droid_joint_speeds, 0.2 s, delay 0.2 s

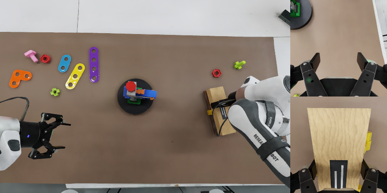R joints 25 9 -25 -126 12 131 -19, 533 -379 46, -5 10 -99, 20 -97 -11, 75. L joints 2 -21 -7 -135 -29 104 106, 398 293 204, -13 -43 -90, -99 15 7, 79. Camera 459 9 765, 16 -2 -99, 0 -100 2

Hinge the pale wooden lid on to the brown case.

[0.01, 0.05, 0.01, -0.02, -0.06, 0.05, 0.04, 0.61, 0.00, 0.00, 0.00, 0.00, 0.00, 0.00, 0.00, 0.09]
